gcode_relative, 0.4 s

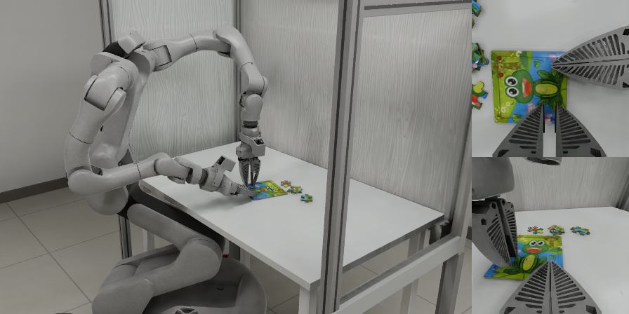R 430 73 17, 74 50 -46, 56 -83 0, 0. L 402 155 24, -1 3 -100, -86 -51 0, 21. Camera 548 -1704 814, -10 93 -34, 99 11 0

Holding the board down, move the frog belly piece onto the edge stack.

T1 G91 G1 X-0.5 Y0.0 Z0.7
T2 G91 G1 X-0.4 Y-0.8 Z-2.9 A0.0 B0.0 C-0.4 S21.9
